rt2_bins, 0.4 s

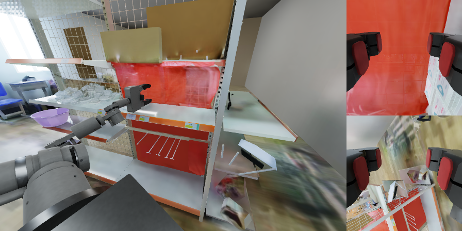R 256 -511 140, 77 -1 -64, -64 4 -77, 106. L 756 872 103, 91 40 -7, -9 1 -100, 106. Base. Head 40 26. Camera 116 30 376, 68 59 -43, 65 -76 0

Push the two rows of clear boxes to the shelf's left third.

0 128 128 128 128 128 128 0 120 117 141 129 130 127 0 128 128 128 128 128
